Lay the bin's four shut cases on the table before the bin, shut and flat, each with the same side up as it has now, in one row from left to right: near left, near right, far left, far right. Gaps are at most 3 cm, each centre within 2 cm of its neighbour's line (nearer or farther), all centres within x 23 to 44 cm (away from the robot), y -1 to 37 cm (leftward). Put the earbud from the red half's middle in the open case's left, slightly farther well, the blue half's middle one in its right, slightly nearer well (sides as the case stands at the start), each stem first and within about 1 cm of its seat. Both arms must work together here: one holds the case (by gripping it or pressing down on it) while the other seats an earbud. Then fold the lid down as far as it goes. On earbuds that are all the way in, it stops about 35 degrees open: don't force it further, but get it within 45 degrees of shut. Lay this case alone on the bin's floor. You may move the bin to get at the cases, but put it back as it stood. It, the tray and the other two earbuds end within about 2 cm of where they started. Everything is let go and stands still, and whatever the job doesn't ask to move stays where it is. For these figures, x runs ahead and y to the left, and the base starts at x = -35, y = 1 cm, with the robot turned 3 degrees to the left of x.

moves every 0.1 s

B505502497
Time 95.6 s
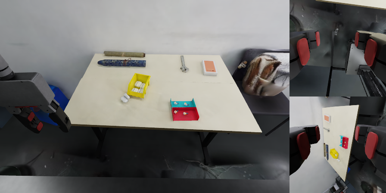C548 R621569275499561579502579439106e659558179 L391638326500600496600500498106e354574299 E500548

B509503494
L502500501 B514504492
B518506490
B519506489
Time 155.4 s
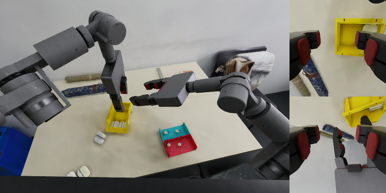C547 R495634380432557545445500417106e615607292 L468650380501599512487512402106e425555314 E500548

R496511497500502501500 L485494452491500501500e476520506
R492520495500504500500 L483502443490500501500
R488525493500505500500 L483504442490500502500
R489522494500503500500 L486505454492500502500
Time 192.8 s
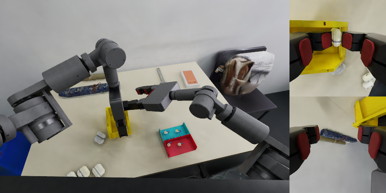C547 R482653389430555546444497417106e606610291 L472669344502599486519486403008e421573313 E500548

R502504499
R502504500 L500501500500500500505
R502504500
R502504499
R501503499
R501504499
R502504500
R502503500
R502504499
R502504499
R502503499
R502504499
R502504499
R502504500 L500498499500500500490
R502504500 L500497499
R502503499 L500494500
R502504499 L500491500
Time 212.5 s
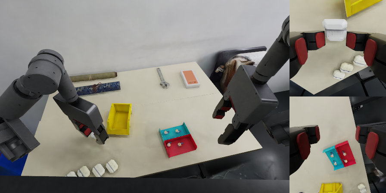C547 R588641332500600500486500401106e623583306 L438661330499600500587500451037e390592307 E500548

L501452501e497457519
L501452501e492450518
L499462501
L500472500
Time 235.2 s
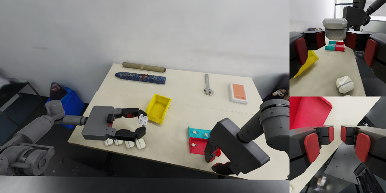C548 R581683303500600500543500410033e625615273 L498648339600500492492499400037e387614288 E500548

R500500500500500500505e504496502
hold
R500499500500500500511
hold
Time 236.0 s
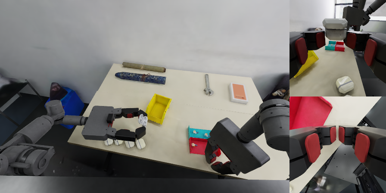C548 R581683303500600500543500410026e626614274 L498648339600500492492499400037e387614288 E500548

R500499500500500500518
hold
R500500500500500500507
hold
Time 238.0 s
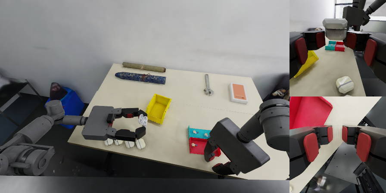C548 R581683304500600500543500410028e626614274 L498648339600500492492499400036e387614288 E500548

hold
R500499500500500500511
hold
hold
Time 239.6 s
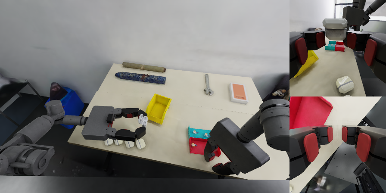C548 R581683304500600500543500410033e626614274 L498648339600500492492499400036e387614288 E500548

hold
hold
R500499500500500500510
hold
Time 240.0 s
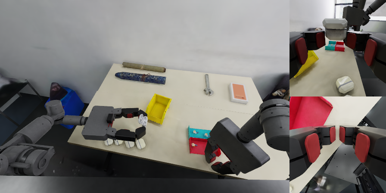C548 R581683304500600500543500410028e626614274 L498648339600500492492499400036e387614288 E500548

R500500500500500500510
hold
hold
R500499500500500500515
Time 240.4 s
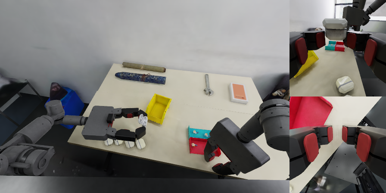C548 R581683304500600500543500410033e626614274 L498648339600500492492499400036e387614288 E500548

hold
hold
R500500501500500500512
hold
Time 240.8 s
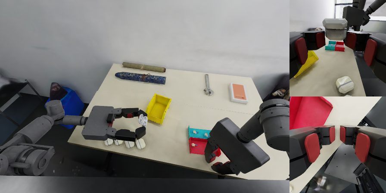C548 R581683304500600500543501410029e626614274 L498648339600500492492499400036e387614288 E500548

R500499500500500500508
hold
hold
R500500500500500500514
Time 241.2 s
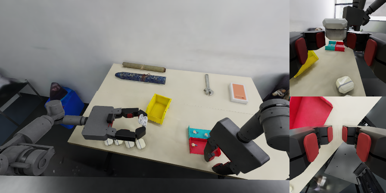C548 R581683304500600500543501410035e626614274 L498648339600500492492499400036e387614288 E500548

hold
hold
R500499500500500500518
hold
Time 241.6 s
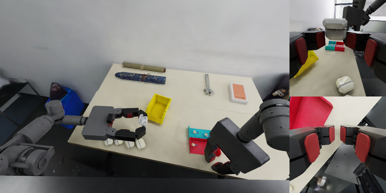C548 R581683304500600500543501410029e626614274 L498648339600500492492499400036e387614288 E500548

R500500500500500500507
hold
hold
R500499500500500500514
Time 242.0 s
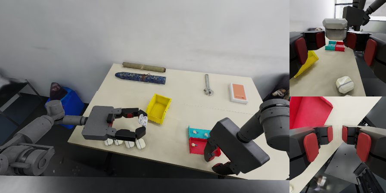C548 R581683304500600500543501410035e626614274 L498648339600500492492499400036e387614288 E500548

hold
hold
R500499500500500500517
hold
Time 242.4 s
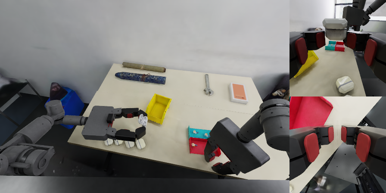C548 R581683304500600500543501410028e626614274 L498648339600500492492499400036e387614288 E500548

hold
R500500500500500500509
hold
R500499500500500500511
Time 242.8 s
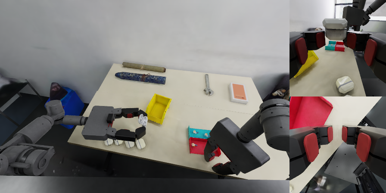C548 R581683304500600500543501410035e626614274 L498648339600500492492499400036e387614288 E500548

hold
hold
R500500500500500500515
hold
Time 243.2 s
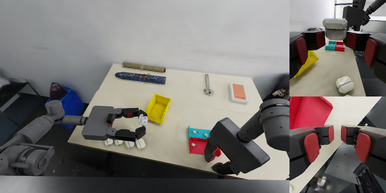C548 R581683304500600500543501410027e626614274 L498648339600500492492499400036e387614288 E500548

hold
R500499500500500500510
hold
R500500500500500500510
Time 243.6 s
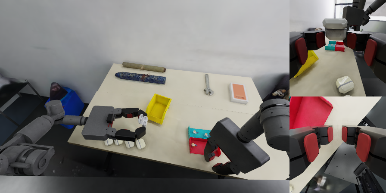C548 R581683304500600500543501410034e626614274 L498648339600500492492499400036e387614288 E500548

hold
hold
R500499500500500500516
hold
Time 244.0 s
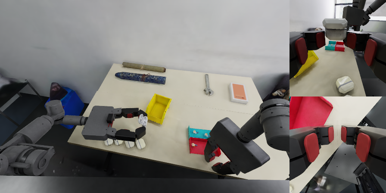C548 R581683304500600500543501410027e626614274 L498648339600500492492499400036e387614288 E500548

hold
R500500500500500500510
hold
R500499500500500500510
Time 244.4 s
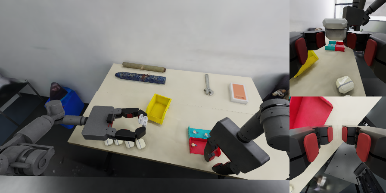C548 R581683304500600500543501410035e626614274 L498648339600500492492499400036e387614288 E500548

hold
hold
R500500500500500500516
hold
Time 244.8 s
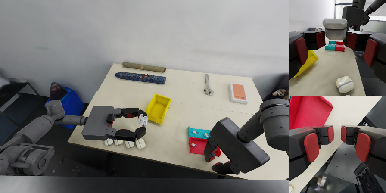C548 R581683304500600500543501410027e626614274 L498648339600500492492499400036e387614288 E500548

hold
R500499500500500500511
hold
R500500500500500500508
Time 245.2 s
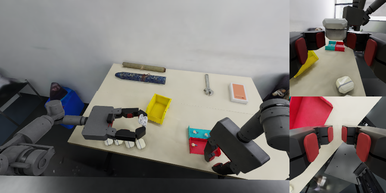C548 R581683304500600500543501410034e626614274 L498648339600500492492499400036e387614288 E500548

hold
hold
R500499500500500500514
hold
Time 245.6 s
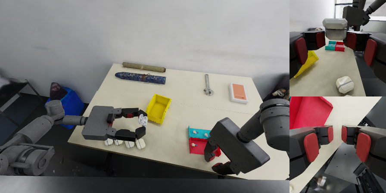C548 R581683304500600500543501410023e626614274 L498648339600500492492499400036e387614288 E500548

hold
R500500500500500500521
hold
R500499500500500500505
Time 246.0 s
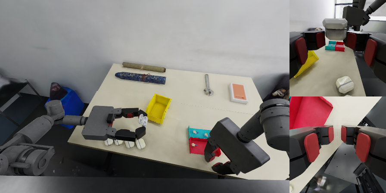C548 R581683304500600500543501410033e626614274 L498648339600500492492499400036e387614288 E500548

hold
hold
R500500500500500500508
hold
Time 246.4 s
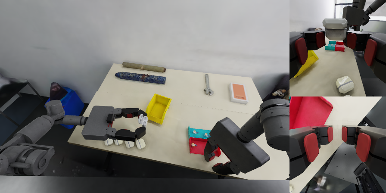C548 R581682304500600501543501410024e626614274 L498648339600500492492499400036e387614288 E500548

R500493500
R500487500500500500514
R499485501500500500540
R498485502500500500540e506484515
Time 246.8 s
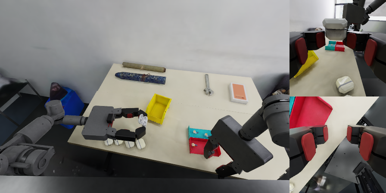C548 R581678304500600500542500409069e625612277 L498648339600500492492499400036e387614288 E500548

R498481504500500500540e508479520
R499477505500500500531
R498477505500500500514
R497479505e504477519
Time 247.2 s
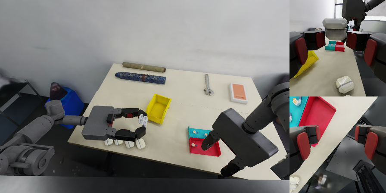C548 R580669306500600500543500410106e626605284 L498648339600500492492499400036e387614288 E500548

R497484504e510475516
R499488504
R500494502
R500498501
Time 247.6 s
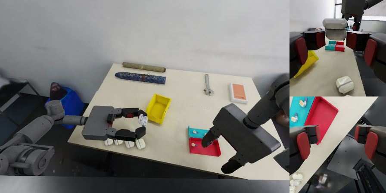C548 R580665307500600500543500410106e628599288 L498648339600500492492499400036e387614288 E500548

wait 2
B495500500
B490500500
B485500500
B481500500
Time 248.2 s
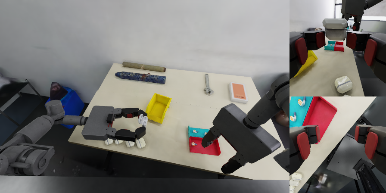C548 R582666307500600500544500410106e631600289 L500649337600500493493499400036e389615285 E500548

B480500500
B479500500
B479500500
B479499500
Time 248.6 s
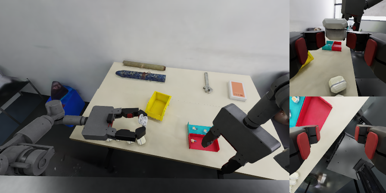C548 R584666306500600500543500410106e632600288 L502649338600500492492499400036e391614287 E500548

B479499500
B480499500
B480499500
B480500500
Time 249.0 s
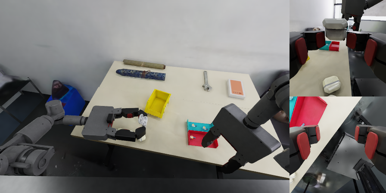C547 R580665309500600500543500410106e628599291 L497648340600500493493499400036e387613288 E500548

B479500500
B479500500
B479499500
B479499500
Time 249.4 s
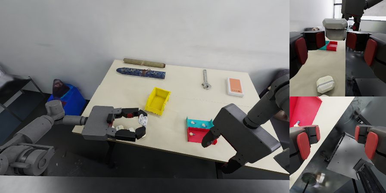C547 R581662310500600500543500410106e630596292 L499645341600500493493499400036e388610289 E500548

B479499500
B479499500
B479500500
B479500500
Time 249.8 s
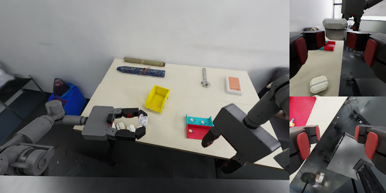C548 R583663309500600500543500410106e631597291 L501646340600500492492499400036e390611290 E500548

B480500500
B480499500
B480499500
B479499500
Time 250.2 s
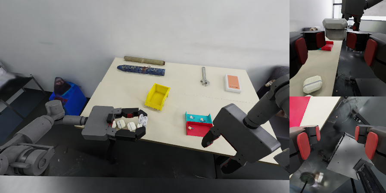C548 R579668307500600500543500410106e628602289 L497650338600500493493499400036e386616286 E500548

B479499500
B479500500
B479500500
B479500500
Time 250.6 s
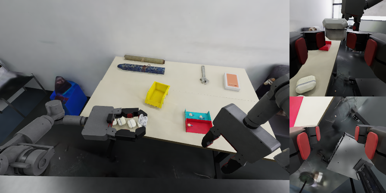C548 R581663306500600500542500409106e628597287 L499645338600500491491499400036e387611288 E500548

B479500500
B479499500
B479499500
B480499500
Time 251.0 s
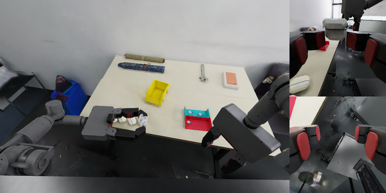C547 R582669308500600500543500410106e630603290 L499651339600500493493499400036e388617288 E500548

B480499500
B480500500
B479500500
B479500500
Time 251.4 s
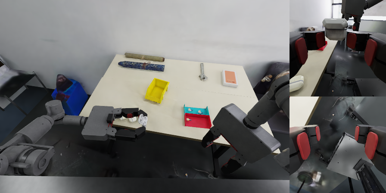C548 R581670303500600500543500410106e629604285 L499652335600500492492499400036e388618284 E500548

B484499500
B489499500
B494499500
hold
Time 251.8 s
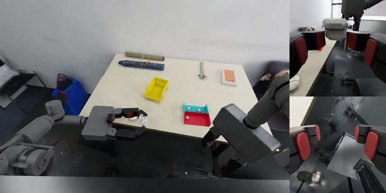C547 R580665306500600500542500409106e628599287 L498647339600500491491499400036e387613289 E500548

hold
hold
R503504498500504500500
R506509497500508500500
R511520495500517500500
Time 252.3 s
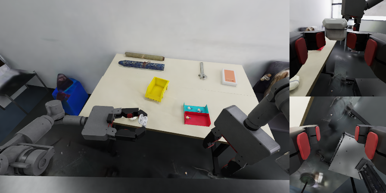C547 R582668305500600500533500406106e630601284 L498647339600500491491499400036e387613289 E500548

R514530493500525500500e525510476
R513540494500528500500e524513470
R511546497500529500500
R508550498500530500500
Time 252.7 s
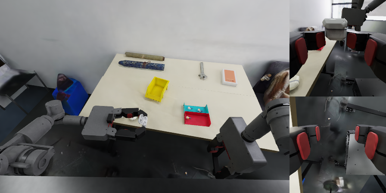C547 R586685303499600500492500400106e637608272 L498647339600500491491499400036e387613289 E500548

R507552498500530500500
R506552498500529500500
R506552499500529500500
R506549499500528500500
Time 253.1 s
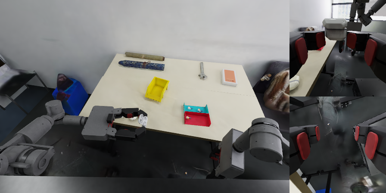C547 R589707303499600501451500413106e638615259 L498647339600500491491499400036e387613289 E500548

R505547498500527500500
R503535499500520500500e491512481
R502523499500513500500e492509488
R501510499500506500500
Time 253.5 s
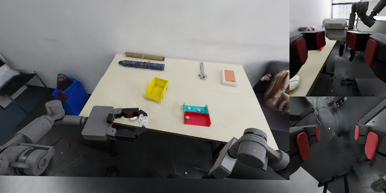C547 R590720303500600501430500428106e636619252 L498647339600500491491499400036e387613289 E500548

R500502500
hold
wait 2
R500503500e499503501 Le499508494
R500506500e499506501 Le499513491
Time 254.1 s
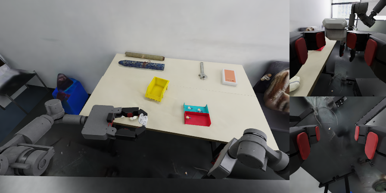C547 R590720302500600500430500429106e636620251 L499646339600500491491500400036e387614288 E500548

R500508500e499507501 Le499513492
R500507500e499507501 Le498512492
R500507500e499508501 Le497515491
R500509500e499508501 Le498515491
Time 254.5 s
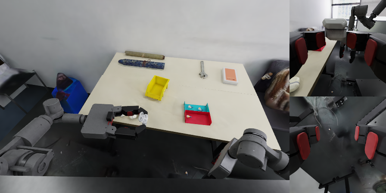C548 R591723305500600500431500428106e637622254 L499646339600500493493500400036e387618285 E500548

R500508500e499507501 Le499513492
R500508500e499507500 L500497500e498512492
R500507500e499508501 L500496500e497514491
R500508500e499508501 Le498514492
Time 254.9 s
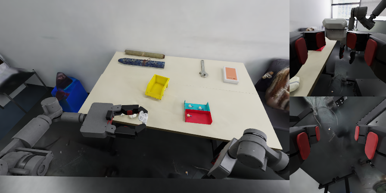C547 R593722305500600500430500428106e639621255 L502642341600500491491500400036e389618286 E500548

R500508501e500508502 L500498500e498514492
R500509500e499508501 Le498513493
R499507500e499508501 L500497500e498513493
R501508500e499508501 L500497500e498513493
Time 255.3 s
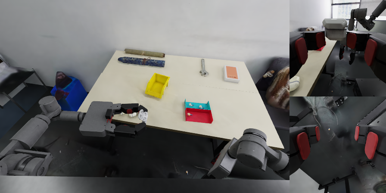C547 R591721304500600500430500428106e636620253 L499638340600500491491500400036e386618284 E500548

R500508500e500508501 L500497499e498513493
R500509500e499508501 L500498499e498512494
R500508500e499508501 L500497500e498512495
R500508500e499508501 L500498500e498511495
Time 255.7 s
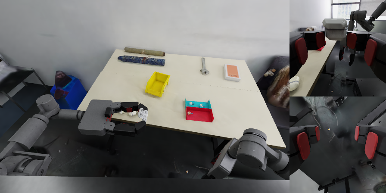C547 R590721304500600500430500428106e636620253 L498635339600500492492500400036e385619281 E500548

R500508500e499507501 L500497500e499510495
R500507500e500508502 L500496500e498512495
R500508500e499509501 L500498499e498511495
R500508500e499509502 L500497500e498511496
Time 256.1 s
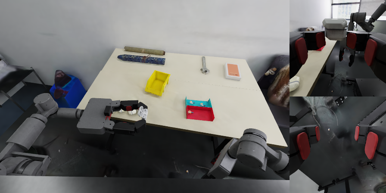C548 R591719308500600500430500429106e636619257 L499631344600500491491500400036e385618287 E500548

R500509500e499509501 L500498500e499511496
R500507500e500509502 L501497500e498511496
R500508500e499508502 Le498511497
R500508501e499508502 L500497500e498511496
